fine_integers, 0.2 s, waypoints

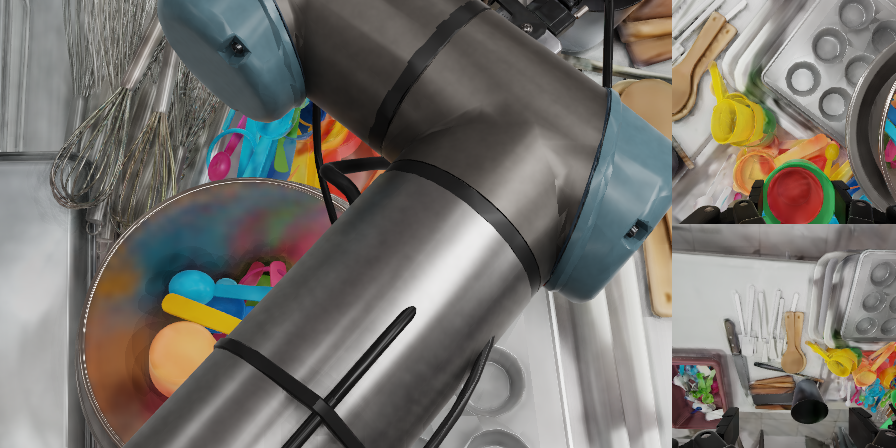R 374 -360 423, 49 0 -87, -2 100 -1, 88. L 582 -84 231, -1 -1 -100, -61 80 0, 57. Camera 278 -19 864, 32 -1 -95, -6 -100 -1
37448,-35954,42315,-299,26278,-9,8759,58166,-8414,23098,9985,-29622,39,5746

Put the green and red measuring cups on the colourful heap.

37449,-35955,42316,-299,26278,-9,8760,63502,-10899,15103,10393,-29467,32,1785
